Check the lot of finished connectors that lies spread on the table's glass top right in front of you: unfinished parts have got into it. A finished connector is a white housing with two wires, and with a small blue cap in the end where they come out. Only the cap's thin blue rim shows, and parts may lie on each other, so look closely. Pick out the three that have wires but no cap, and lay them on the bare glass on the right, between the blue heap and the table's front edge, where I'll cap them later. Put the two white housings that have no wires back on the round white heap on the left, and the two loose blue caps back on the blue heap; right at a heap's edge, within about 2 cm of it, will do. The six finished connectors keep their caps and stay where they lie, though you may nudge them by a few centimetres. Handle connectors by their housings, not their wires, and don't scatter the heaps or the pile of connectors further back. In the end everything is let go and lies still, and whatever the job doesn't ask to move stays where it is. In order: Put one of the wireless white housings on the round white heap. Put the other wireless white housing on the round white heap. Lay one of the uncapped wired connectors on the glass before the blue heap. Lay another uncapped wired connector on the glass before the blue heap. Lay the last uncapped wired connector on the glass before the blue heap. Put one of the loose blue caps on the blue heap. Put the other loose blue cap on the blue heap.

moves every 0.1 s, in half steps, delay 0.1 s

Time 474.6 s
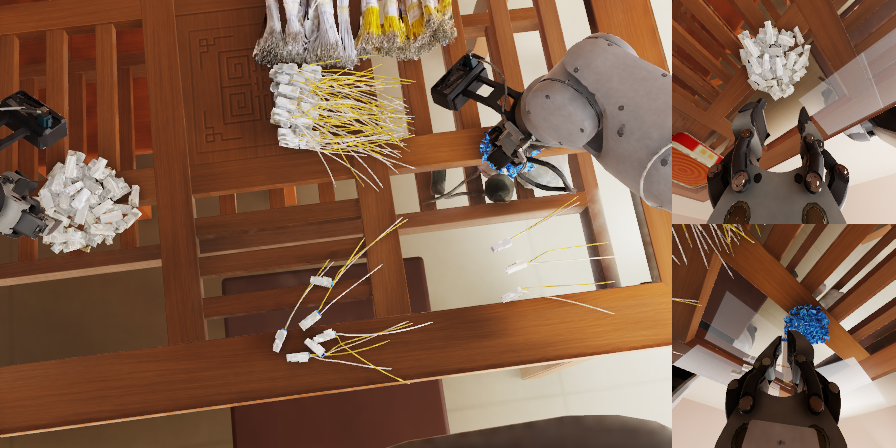C573 R554734348485598515567499574007e601642277 L409714318511597519582502443040e393640230

R514510511
R510516508
R507516506500502500493
R505514503
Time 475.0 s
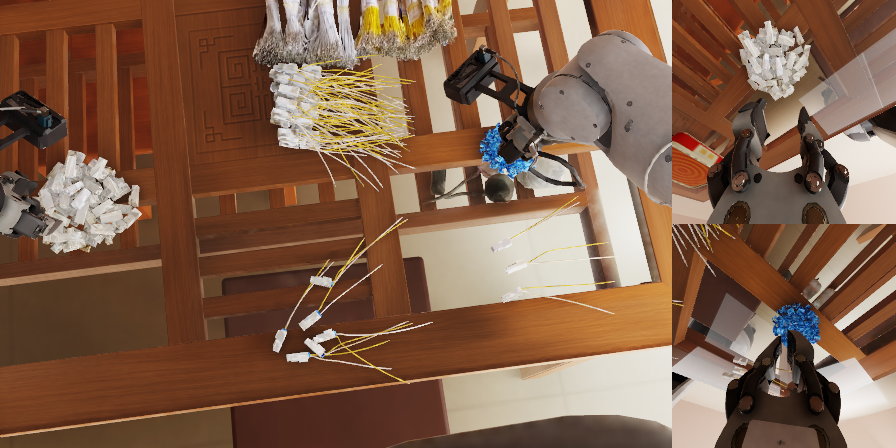C573 R557737350484598516568499573007e601644277 L409714318511597519582502443040e393640230

R503514505
R503514505
R503512503
R503510503
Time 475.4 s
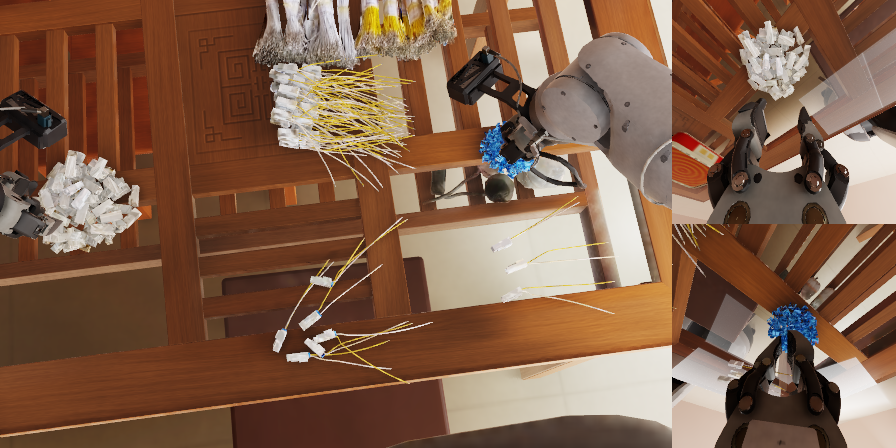C573 R558739351484597516569499573007e600645277 L409714318511597519582502443040e393640230

R500506502500500500514
R498504500500500500513
R496502499500500500510
hold
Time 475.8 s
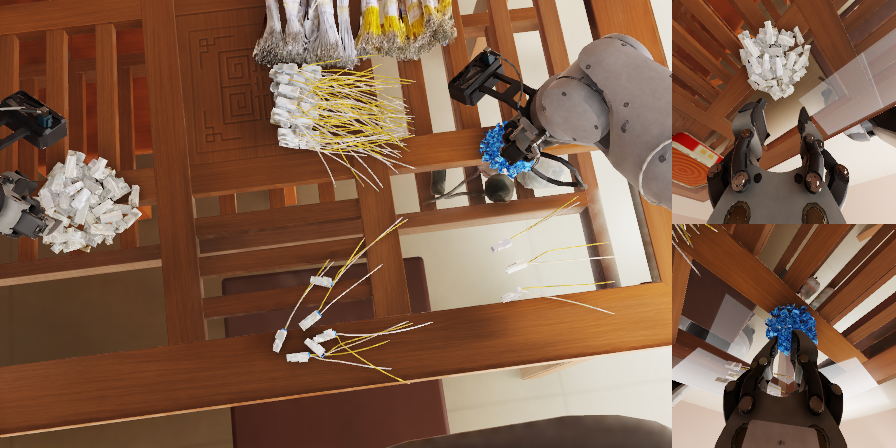C573 R559740352484598516569499572018e599646277 L409714318511597519582502443040e393640230

hold
hold
hold
hold
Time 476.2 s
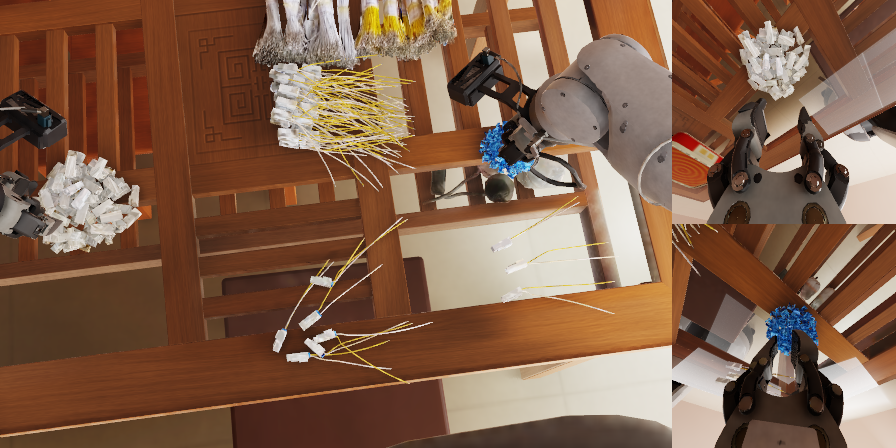C573 R558740352484598516569499572019e600645277 L409714318511597519582502443040e393640230

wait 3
R502480498
R502460498
R518436483502500500521
R529422467502500500521
R534430464500500502513
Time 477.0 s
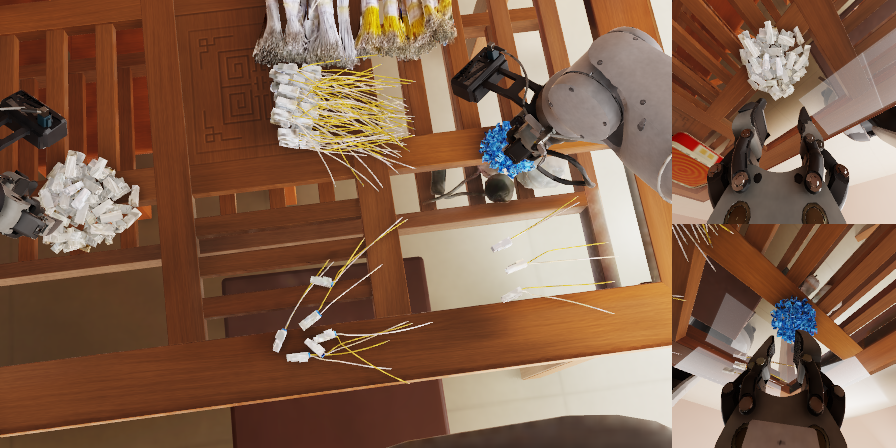C573 R560732349485598516569499573032e605641275 L409714318511597519582502443040e393640230

R531444470
R520470482
R509488494e517504489
R502496498e505508495
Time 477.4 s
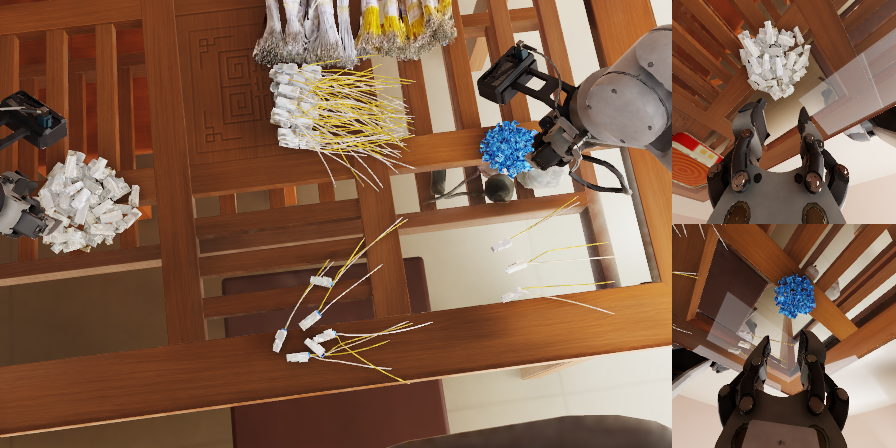C573 R564723344484597516569500573039e614636271 L409714318511597519582502443040e393640230

hold
hold
hold
hold
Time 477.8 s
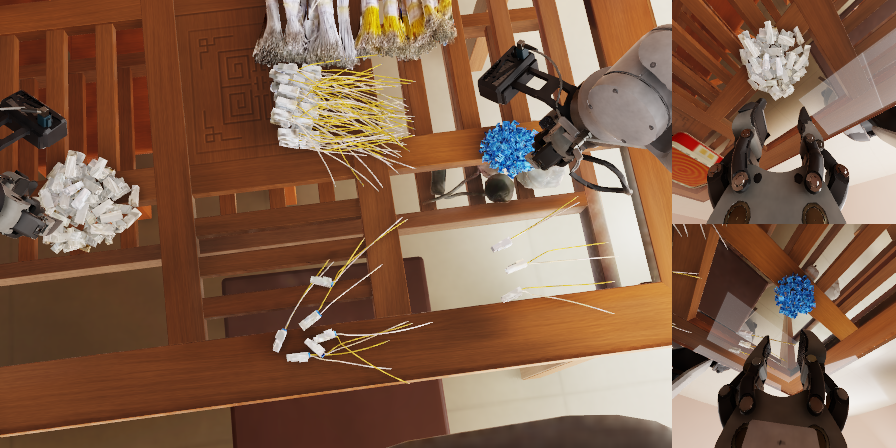C573 R564723344484597516569500573039e614637270 L409714318511597519582502443040e393640230

hold
hold
hold
hold
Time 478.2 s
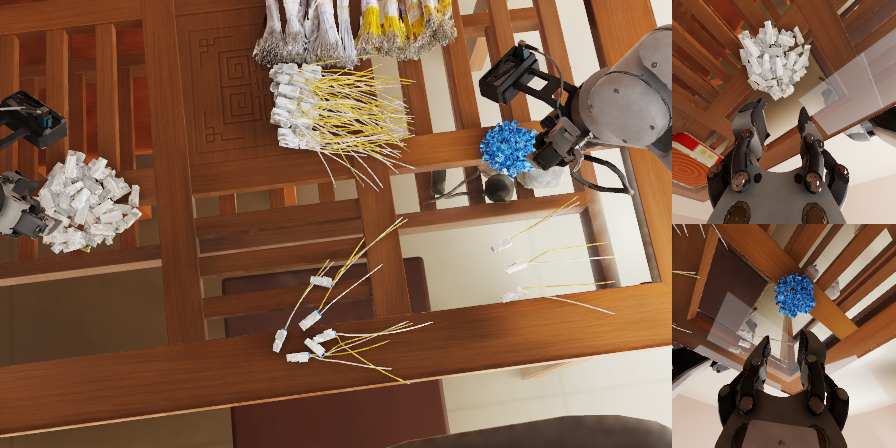C573 R564722344484597516569500573039e615637270 L409714318511597519582502443040e393640230

hold
hold
hold
hold
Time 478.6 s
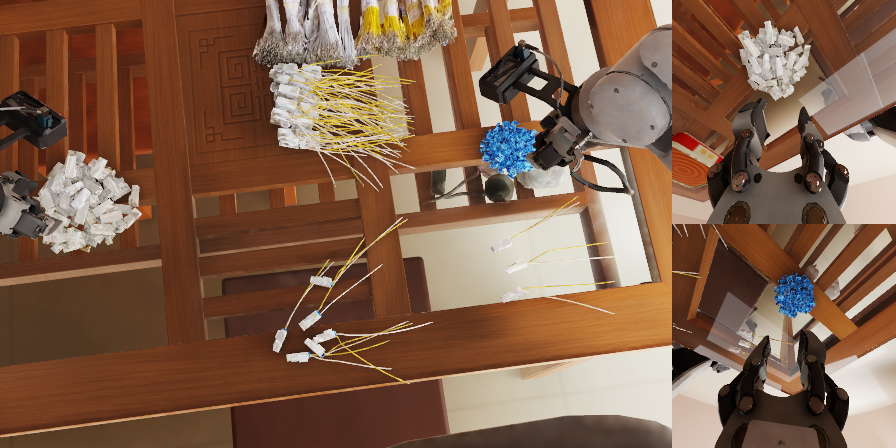C573 R564722344484597516569500573039e615637270 L409714318511597519582502443040e393640230

hold
hold
hold
